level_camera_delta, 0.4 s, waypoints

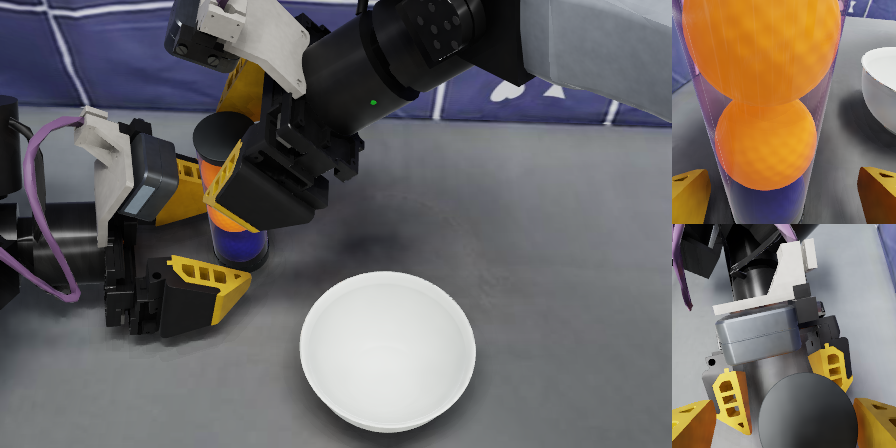R -69 454 385, -76 65 1, 3 2 100, 65. L -78 549 387, 96 20 19, 20 -4 -98, 71. Camera 583, 0 81 59, 100 0 0

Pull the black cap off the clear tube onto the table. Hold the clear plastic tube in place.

R499503510501505499499 L503494507502501499487
